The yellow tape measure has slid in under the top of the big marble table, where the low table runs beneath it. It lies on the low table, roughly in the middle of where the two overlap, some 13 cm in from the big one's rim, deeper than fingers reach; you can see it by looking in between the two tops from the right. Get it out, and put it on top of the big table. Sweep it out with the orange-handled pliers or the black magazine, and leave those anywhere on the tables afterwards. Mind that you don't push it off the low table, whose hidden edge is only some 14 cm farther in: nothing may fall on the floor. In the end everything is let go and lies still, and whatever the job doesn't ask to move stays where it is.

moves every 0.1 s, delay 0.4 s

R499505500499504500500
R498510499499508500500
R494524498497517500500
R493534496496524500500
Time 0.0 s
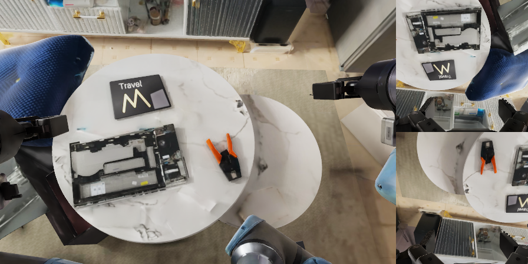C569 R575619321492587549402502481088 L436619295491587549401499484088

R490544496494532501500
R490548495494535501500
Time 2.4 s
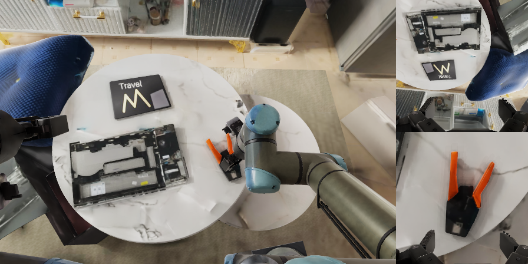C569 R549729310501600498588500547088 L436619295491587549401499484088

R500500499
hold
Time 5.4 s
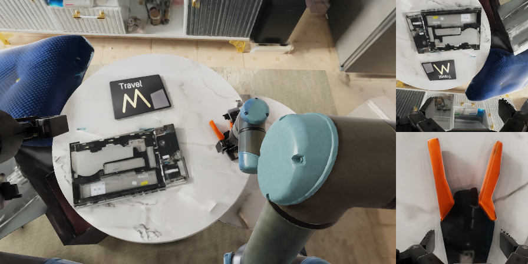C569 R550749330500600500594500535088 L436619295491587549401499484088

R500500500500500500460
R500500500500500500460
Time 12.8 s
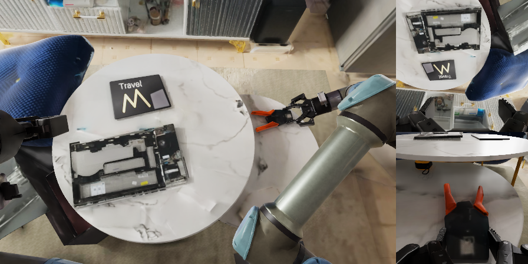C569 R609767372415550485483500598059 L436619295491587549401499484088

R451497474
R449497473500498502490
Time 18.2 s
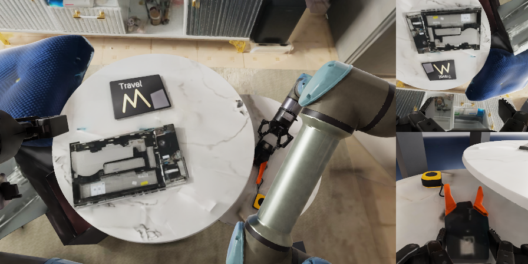C569 R585766334453549427416500554059 L436619295491587549401499484088

hold
hold
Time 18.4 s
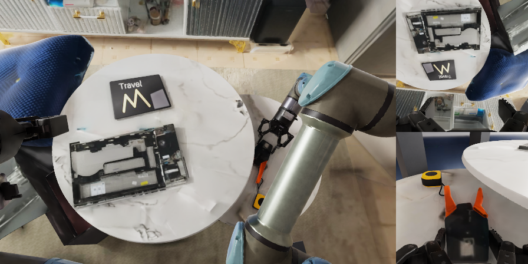C569 R585766335453549427416500554069 L436619295491587549401499484088

R500495500
R500490500501500500500
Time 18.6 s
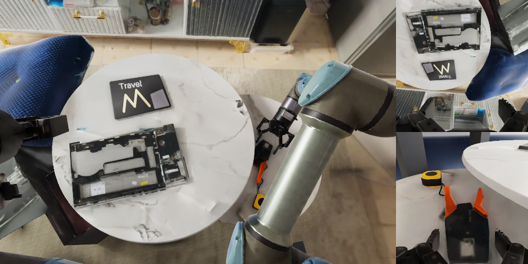C569 R585766335453549427416500554077 L436619295491587549401499484088

R502478494503500499500
R504471488505499497500
R509476466509497495500
R512486449511495493500
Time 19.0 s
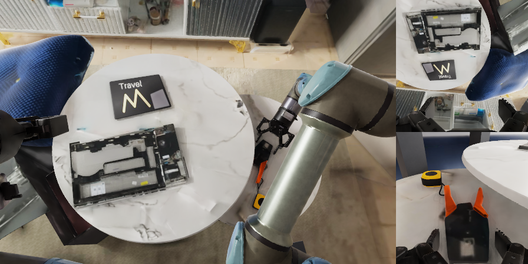C569 R585765334453549427416500554077 L436619295491587549401499484088

R506494434514494492505
R497495435515494491505
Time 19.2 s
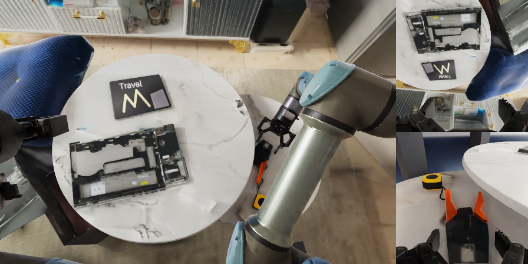C569 R585762333453551428416500554077 L436619295491587549401499484088

R487496435515494492506
R484497437515494492500
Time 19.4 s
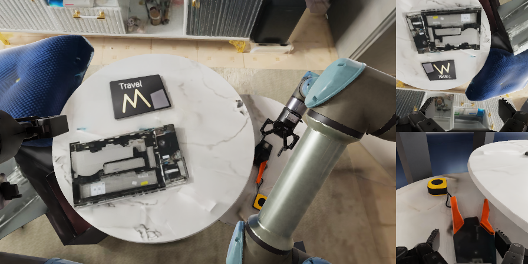C569 R586758327456556430415500553077 L436619295491587549401499484088

R485498446513495494500
R487498454511496494500
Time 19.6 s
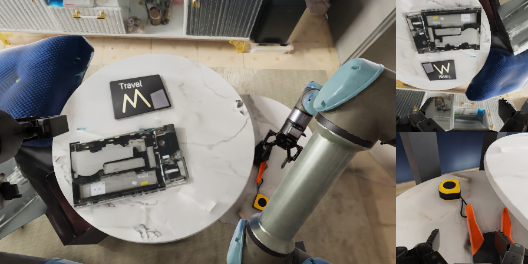C569 R587757312464566435412500548081 L436619295491587549401499484088

R492498470507498497500
R494499479505498497500
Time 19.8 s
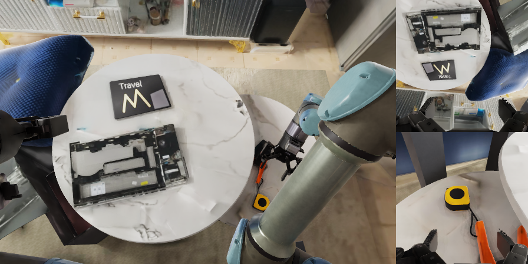C569 R584757300469574440411500545082 L436619295491587549401499484088

R498499492
R499499497
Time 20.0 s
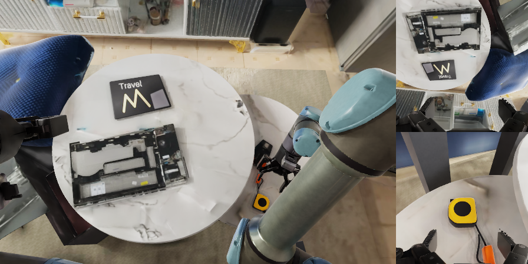C569 R582756292474579445410500543083 L436619295491587549401499484088

hold
hold
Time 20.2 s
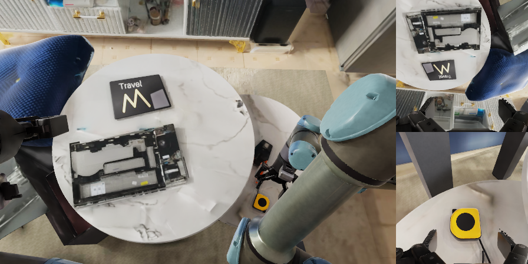C569 R581756287475581447409500542083 L436619295491587549401499484088

hold
hold
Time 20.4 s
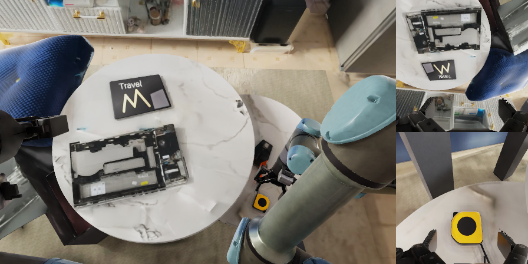C569 R580756286477582448409500541083 L436619295491587549401499484088

R499504498
R497509495
R494519489
R492526485
R493524486
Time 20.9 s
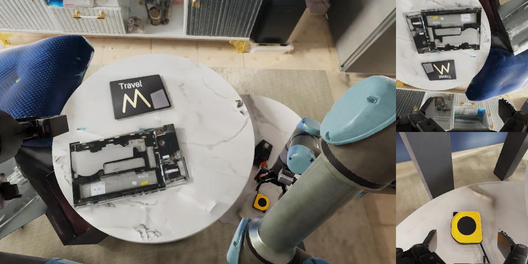C569 R580756287477582448409500541083 L436619295491587549401499484088

R495518489
R497511492
